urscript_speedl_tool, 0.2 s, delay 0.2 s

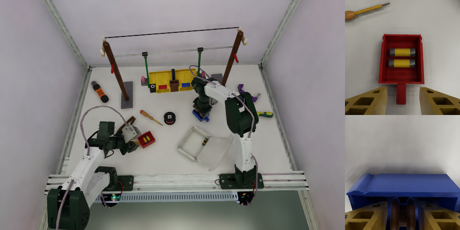R 147 931 544, 0 100 -1, 62 -1 -79, 28. L -194 884 355, 58 73 35, 54 -2 -84, 31. Camera 950, -1 87 50, 100 1 0

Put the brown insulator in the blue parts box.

speedl(in_tool([0.006, 0.026, -0.036, -0.01, 0.00, 0.00]), a=5) # right
rq_move(181) # right
speedl(in_tool([0.000, 0.000, 0.000, 0.00, 0.00, 0.00]), a=5) # left
rq_move(167) # left
